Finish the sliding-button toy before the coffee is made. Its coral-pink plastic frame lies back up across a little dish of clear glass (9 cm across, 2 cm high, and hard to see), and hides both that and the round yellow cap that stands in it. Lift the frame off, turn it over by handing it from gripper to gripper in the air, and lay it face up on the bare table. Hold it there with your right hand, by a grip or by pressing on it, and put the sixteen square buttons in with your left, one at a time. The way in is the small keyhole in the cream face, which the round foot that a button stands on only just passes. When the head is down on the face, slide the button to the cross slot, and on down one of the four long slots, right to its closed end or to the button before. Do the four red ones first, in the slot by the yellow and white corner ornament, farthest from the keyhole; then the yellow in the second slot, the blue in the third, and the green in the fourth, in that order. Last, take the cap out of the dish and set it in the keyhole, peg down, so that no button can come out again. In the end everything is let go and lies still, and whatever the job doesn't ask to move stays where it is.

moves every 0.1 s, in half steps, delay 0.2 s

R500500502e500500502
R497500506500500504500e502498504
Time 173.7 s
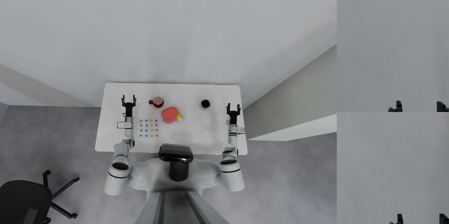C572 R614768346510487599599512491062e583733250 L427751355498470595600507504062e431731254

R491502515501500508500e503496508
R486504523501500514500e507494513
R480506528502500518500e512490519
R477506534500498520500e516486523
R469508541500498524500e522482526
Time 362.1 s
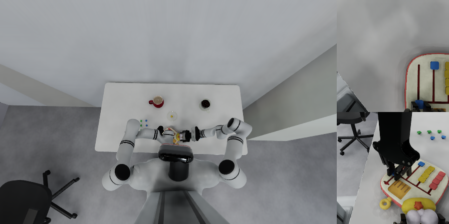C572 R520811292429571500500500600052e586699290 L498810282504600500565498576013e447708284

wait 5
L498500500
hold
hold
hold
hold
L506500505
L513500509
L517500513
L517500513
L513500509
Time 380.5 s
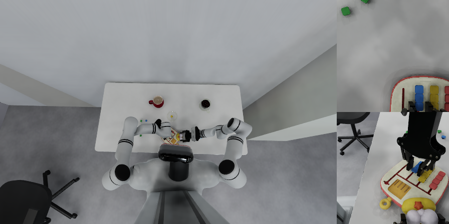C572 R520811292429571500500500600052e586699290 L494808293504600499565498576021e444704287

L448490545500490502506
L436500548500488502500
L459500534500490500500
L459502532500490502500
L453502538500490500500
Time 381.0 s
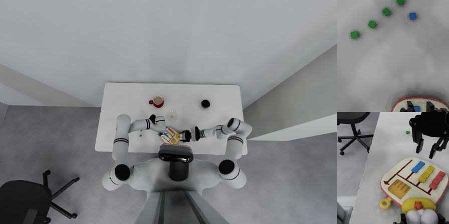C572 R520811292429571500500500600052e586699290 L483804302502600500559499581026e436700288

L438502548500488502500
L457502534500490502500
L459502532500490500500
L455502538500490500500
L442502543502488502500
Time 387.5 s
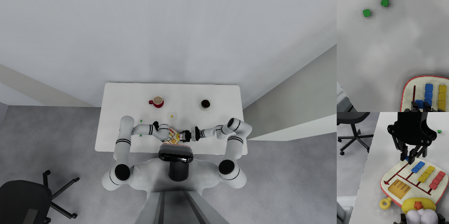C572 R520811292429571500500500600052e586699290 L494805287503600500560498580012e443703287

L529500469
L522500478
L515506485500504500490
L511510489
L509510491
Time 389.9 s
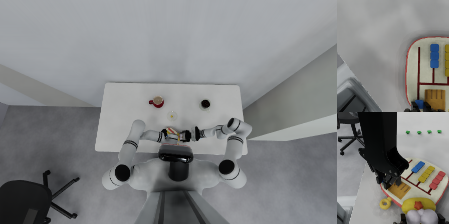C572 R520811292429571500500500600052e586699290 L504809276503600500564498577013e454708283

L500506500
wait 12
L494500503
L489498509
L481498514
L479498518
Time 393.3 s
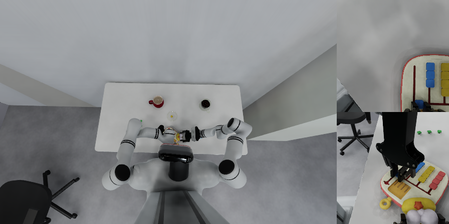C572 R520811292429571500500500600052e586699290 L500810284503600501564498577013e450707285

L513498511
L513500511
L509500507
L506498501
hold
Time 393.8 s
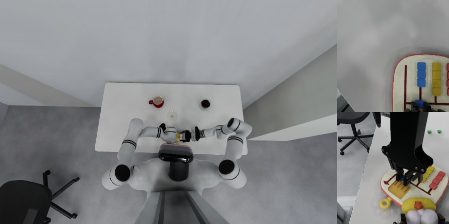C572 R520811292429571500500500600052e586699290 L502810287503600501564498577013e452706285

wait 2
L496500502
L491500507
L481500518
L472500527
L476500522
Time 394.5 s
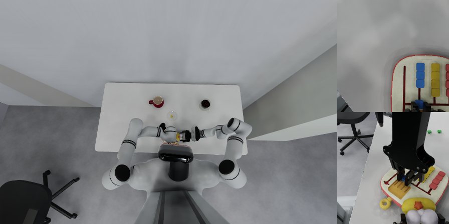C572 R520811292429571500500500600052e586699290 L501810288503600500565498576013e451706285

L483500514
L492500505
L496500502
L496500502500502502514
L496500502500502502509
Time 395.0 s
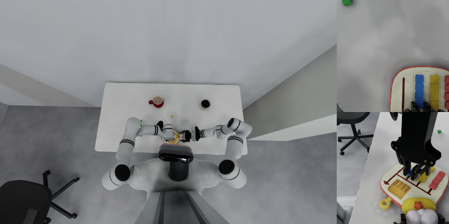C572 R520811292429571500500500600052e586699290 L498810290504600500564498577013e448705286

L496500502500500500506
hold
L496478500
L494458501500498500500
L464468505500492502506
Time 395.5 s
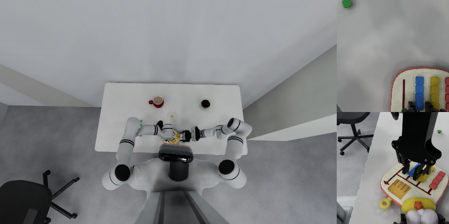C572 R520811292429571500500500600052e586699290 L497808290503600500565498576021e446705286

L436486508500488502506
L430496506500486502505
L432498508500486502500
L428502506500486502500
L430502506500484502500
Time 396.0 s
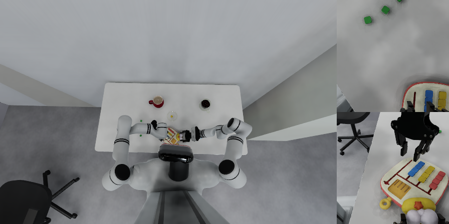C572 R520811292429571500500500600052e586699290 L485804291502600500558499582027e435701287

L430502504500484500500
L430502504500486500500
L430504506500486502500
L432504506500484502500e443502471
L434502504500486502500e445502469
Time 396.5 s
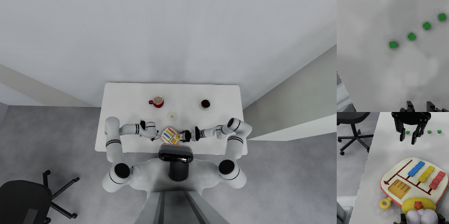C572 R520811292429571500500500600052e586699290 L468805291501600500547500588027e421700283

L440502501500488502500
L458500504500490500500
L468500505502492500500
L472500502502494500500
L474502500
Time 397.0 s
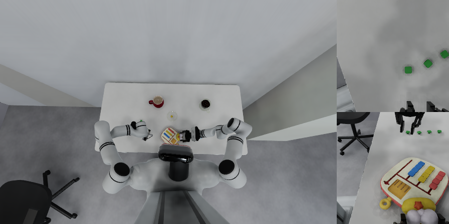C572 R520811292429571500500500600052e586699290 L455805292500600500538500593027e411699278

L478502502500496500500
L484500501
L486500501500496500500
L484500501
L486500501500496500500
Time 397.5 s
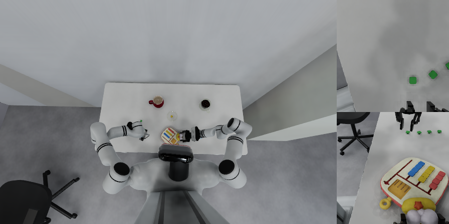C572 R520811292429571500500500600052e586699290 L450806292500600500535500594027e407698275

L488498501e489506487
L496498502e493506491
hold
hold
hold
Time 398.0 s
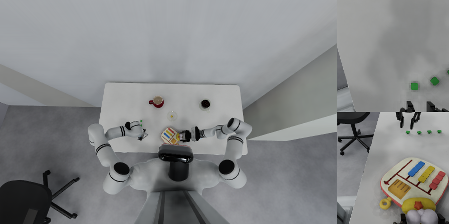C572 R520811292429571500500500600052e586699290 L447805292500600500533500594027e405699274

L488510503
L479518508
L480514506
L486514503
L486518503
L486518503
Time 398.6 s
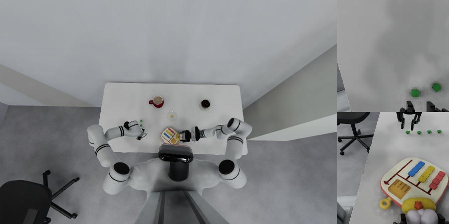C572 R520811292429571500500500600052e586699290 L445808294500600500533500594027e405699273

L492516503
L494514503
L498514500
L502514500
L502514498
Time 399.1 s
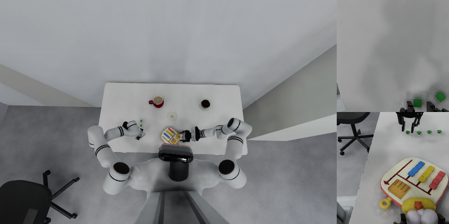C572 R520811292429571500500500600052e586699290 L442812294500600500533500594027e405701271

L500510500
L500504500
Le499508492
Le499508492
hold
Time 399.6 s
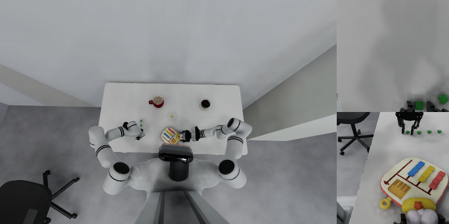C572 R520811292429571500500500600052e586699290 L442814294500600500533500594027e405702271

hold
hold
L502500500500498500480
L502500500500498500480
L500500500500500500489
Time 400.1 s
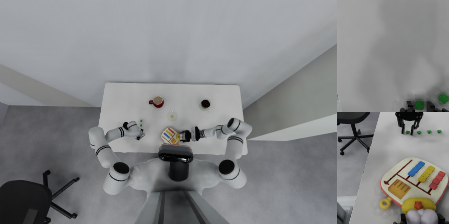C572 R520811292429571500500500600052e586699290 L442814294500600500533500595019e405702270

hold
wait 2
L502474500
L504448500
L528454496500506500490
L551474486500510500490
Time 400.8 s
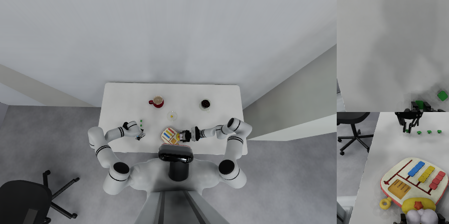C572 R520811292429571500500500600052e586699290 L443809294500600500533500595013e406702271

L571484480500514498490
L574492477500514498490
L574498479500514498490
L576500477500514498490
L551500484500510498490
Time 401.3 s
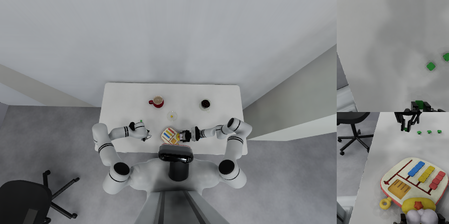C572 R520811292429571500500500600052e586699290 L458805290501600500541500591013e412702276

L551500484500510498490
L559500483500512500490
L576500477500514498490
L549500484500510500490
L549500484500510500490
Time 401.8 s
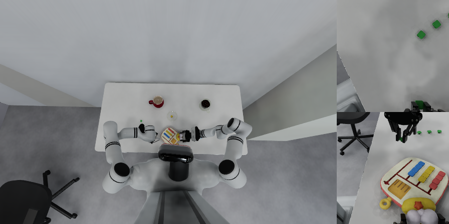C572 R520811292429571500500500600052e586699290 L473805286502600500549499587013e423706280

L557500483500510500490
L576500475500514498490
L549500484500508498490
L549500484500508498490
L553500487500508500490
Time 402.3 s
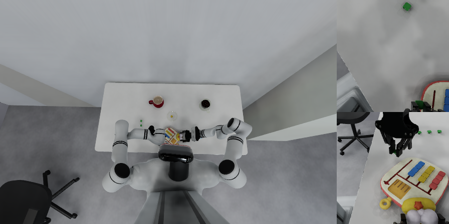C572 R520811292429571500500500600052e586699290 L487805281502600500557499582013e436709282

L561498483500510498490
L545500484500510500490
L531500487500506500490
L525504490500504500490e527490506
L519508492500504500490e525490506
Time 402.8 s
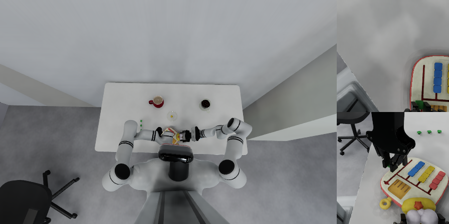C572 R520811292429571500500500600052e586699290 L498805279503600500562498579013e446710282

L520508494
L515508493
L513508493500504498490
L514508495
L514506497e518492504
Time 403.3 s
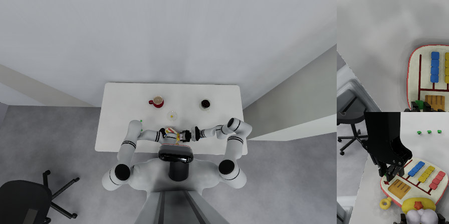C572 R520811292429571500500500600052e586699290 L502807277503600500563498577013e451710283

L512506495500504500490e518490504
L506502497
hold
hold
hold
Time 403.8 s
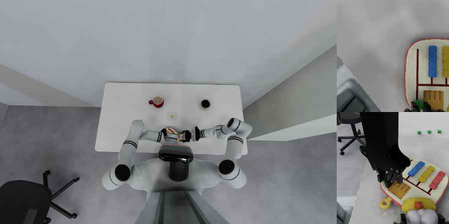C572 R520811292429571500500500600052e586699290 L504808277503600501565497576013e453709283

L502502496
L502504496
L502504498
L500504500
L500504500
L500504500
L500504500
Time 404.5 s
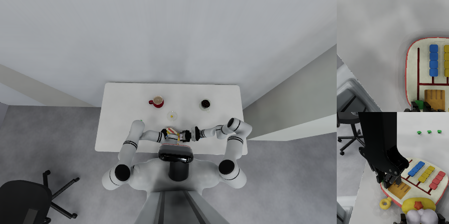C572 R520811292429571500500500600052e586699290 L504809277503600501565498576013e453709283

L500506500
L502508500
L502508500
L500506498
L502504498
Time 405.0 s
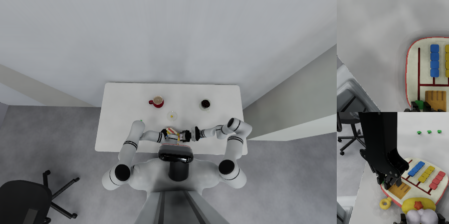C572 R520811292429571500500500600052e586699290 L504810277503600501565498576012e453709283

L502504498
L502504498
L502504500
L502504498
L502504498
L502504500
L502504500
L502504498
L502504498
L502504500
L502504500
L494500505
L489498509
L479498518
L472500523
L470500525
L468500527
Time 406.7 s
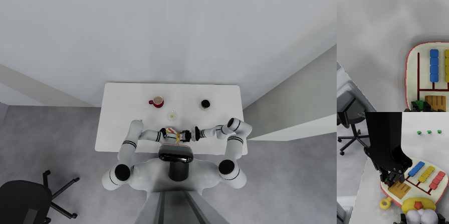C572 R520811292429571500500500600052e586699290 L501810279503600501565497576012e450709283

L470500527
L468502525
L470502525
L470500525
L470500527
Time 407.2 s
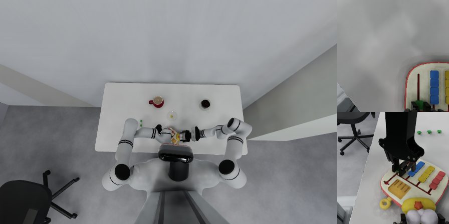C572 R520811292429571500500500600052e586699290 L494810285503600500565497576012e443707285

L468500527
L468500527e469502495
L468500527e469504493
L476502520
L483502514
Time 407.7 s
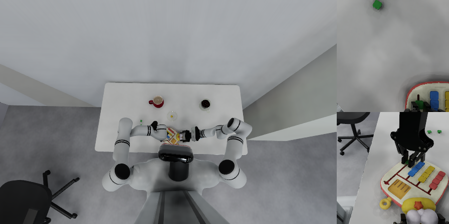C572 R520811292429571500500500600052e586699290 L487810291504600500566498575012e438706285

L495500506
L496500504
L496498504500498500514
L496498504500498500509
L496498504500500500506
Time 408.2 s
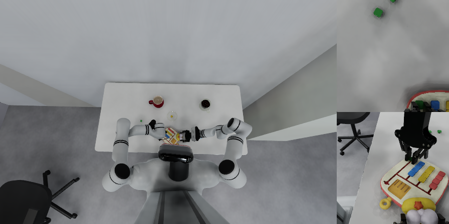C572 R520811292429571500500500600052e586699290 L485810292503600500565498576014e435706284

hold
L496478500e488496501
L492456501500502500500e482484506
L460470505500512502506
L435488512500522502506
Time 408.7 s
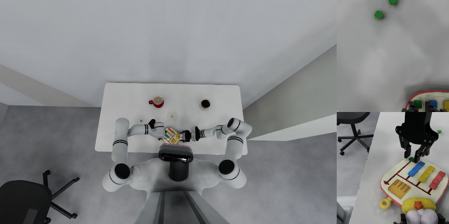C572 R520811292429571500500500600052e586699290 L485806293504600500566498575021e432705284

L429496512500520502500
L431498512500518502500
L429502510500522502500
L429502510500520502500
L431502510500520502500
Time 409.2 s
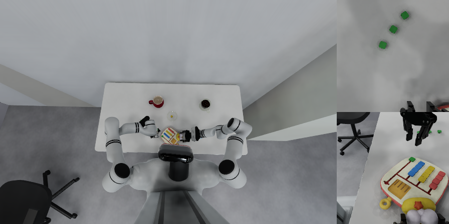C572 R520811292429571500500500600052e586699290 L468805295502600500580499560026e421699283

L433502510500520502500
L440502507500516502500e458494476
L456502504500510500500e468500477
L466502501500508500500
L472500502500510500500
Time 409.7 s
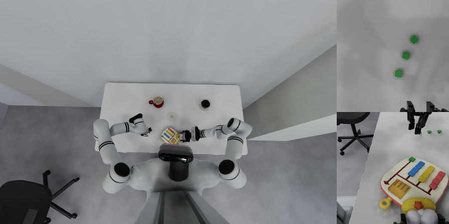C572 R520811292429571500500500600052e586699290 L453805298501600500589500546026e411696279

L476500502500508500500
L480500502500506500500
L482500502
L484502501500504502500e489508487
L484502501e489510487
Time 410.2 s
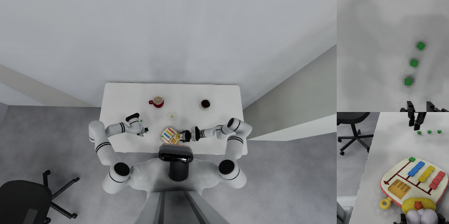C572 R520811292429571500500500600052e586699290 L448805299501600500591499540026e407695277

L486502499500504500500
L490500499
L494500501
hold
hold
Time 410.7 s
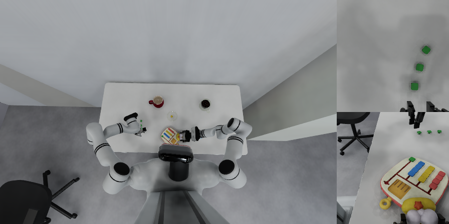C572 R520811292429571500500500600052e586699290 L444806299500600500592500538026e405695275

hold
L495508510500502500500
L492518521
L495514516
L503514508
L501518508
L499518508
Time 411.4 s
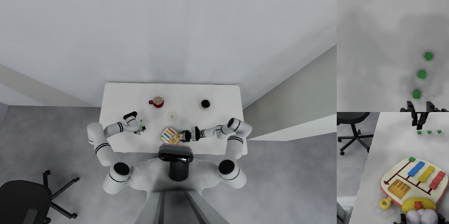C572 R520811292429571500500500600052e586699290 L442808302500600501593500538026e406696275

L501516506
L500514504
L504514500
L504516498
L504516496
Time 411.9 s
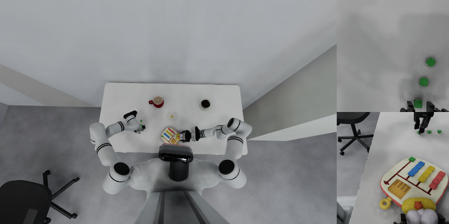C572 R520811292429571500500500600052e586699290 L442812305500600501593500538026e407698275

L502510498
L502504498
hold
L504502498
L504502498
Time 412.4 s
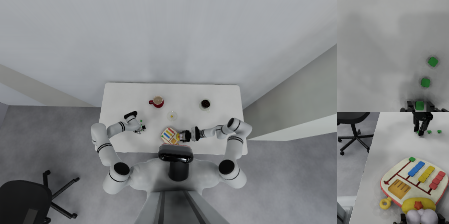C572 R520811292429571500500500600052e586699290 L442814304500600501593500538026e408700275

hold
hold
L500500500500502500481
L500500500500502500481
L500500500500500500490
hold
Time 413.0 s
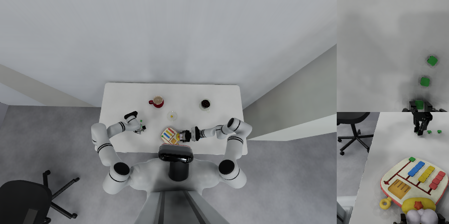C572 R520811292429571500500500600052e586699290 L442814304500600500593500537012e408700275

hold
hold
L502476500
L502454500
L524456494500494500490
L545468482500488500490
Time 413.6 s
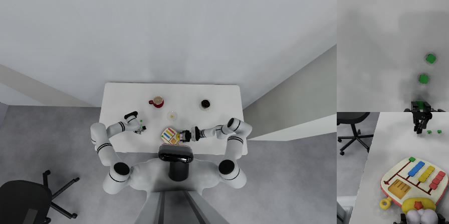C572 R520811292429571500500500600052e586699290 L443810304501600500593499537013e408699276

L552478477500492498490
L558488477500492498490
L562496475500488500490
L570498472500490498490
L570498470500490498490
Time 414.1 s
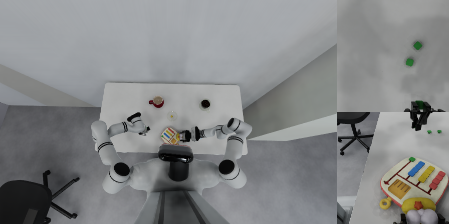C572 R520811292429571500500500600052e586699290 L455805298500600500587500549013e412698278

L570500470500490498490
L570500472500490498490
L568498472500490498490
L570498470500490498490
L570498470500490498490
